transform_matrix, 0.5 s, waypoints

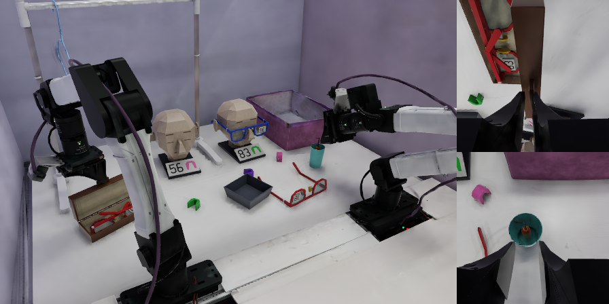R 252 -303 124, 88 -3 -47, -3 -100 0, 24. L 339 389 117, -2 -1 -100, 95 32 -3, 8. Camera -466 417 610, 78 -39 -49, -45 -89 1
right matrix: 0.467 -0.032 0.884 0.252 -0.017 -0.999 -0.028 -0.303 0.884 -0.002 -0.467 0.124; gripper: 0.024
left matrix: -0.325 0.946 -0.024 0.339 0.946 0.324 -0.012 0.389 -0.003 -0.027 -1.000 0.117; gripper: 0.008

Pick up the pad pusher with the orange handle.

right matrix: 0.472 -0.032 0.881 0.255 -0.017 -0.999 -0.028 -0.302 0.882 -0.002 -0.472 0.123
left matrix: -0.320 0.947 -0.029 0.339 0.947 0.320 -0.013 0.389 -0.003 -0.032 -0.999 0.117; gripper: 0.026
